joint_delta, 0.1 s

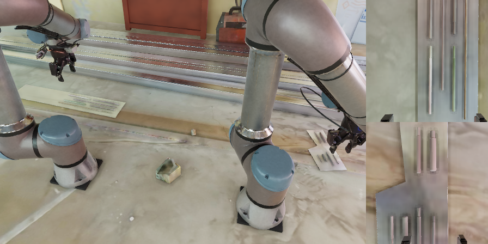R joints 25 -92 135 -134 -90 102, 278 -608 57, -1 0 -100, 24 -97 0, 53. L joints 107 -82 114 -121 -90 -69, 431 596 118, -1 0 -100, -100 7 1, 88. Camera -533 -204 795, 74 18 -65, 23 -97 0

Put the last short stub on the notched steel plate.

R500469480551500500535
